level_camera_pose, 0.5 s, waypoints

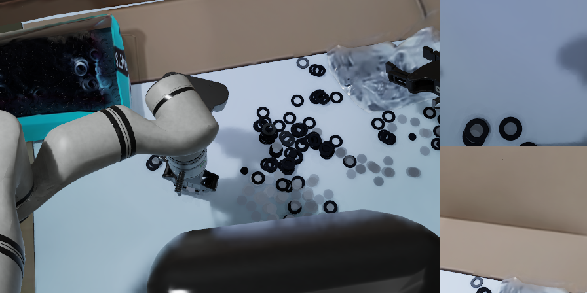R 309 786 430, -35 60 72, 91 2 42, 63. L -48 902 254, -1 100 0, 96 1 -27, 16. Camera 928, 0 94 34, 100 0 0
R577696358465560572591502542063 L488725314499600500596501473016

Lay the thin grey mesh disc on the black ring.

L483726316500600500599500488010
